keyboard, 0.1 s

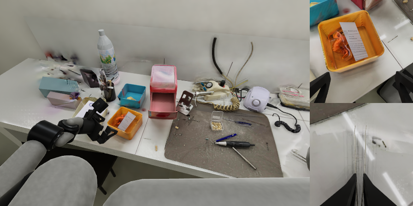R 646 623 258, -38 80 47, 71 -8 70, 9. L -195 518 372, 50 71 50, 71 0 -70, 89. Base. Camera 647, 0 72 70, 100 1 0

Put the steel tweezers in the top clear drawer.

R> a2 r13 w1 x9 L> x1
